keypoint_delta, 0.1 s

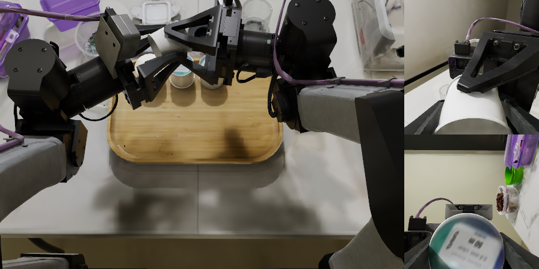R -39 484 335, -99 0 15, 0 100 0, 48. L -49 484 330, 85 1 52, 52 -1 -85, 48. Camera 704, 0 93 37, 100 0 0

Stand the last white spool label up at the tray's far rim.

R502500500500512504500486503 L500501500516500473489499521
